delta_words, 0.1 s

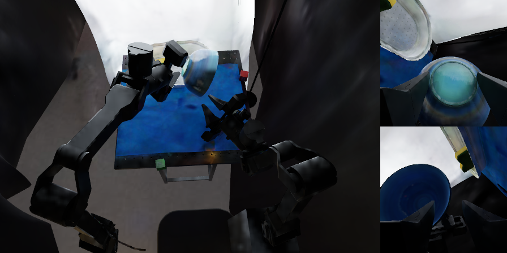R 52 674 400, -62 -3 78, -49 79 -36, 36. L -30 588 473, 56 43 71, 41 -89 21, 59. Camera 817, -1 91 42, 100 1 0

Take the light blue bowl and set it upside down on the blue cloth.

R right 19 down 7 near 20 tipaway 4 cw 2 tipright 16 open 1 L left 2 down 12 near 8 tipaway 4 cw 3 tipleft 8 close 10
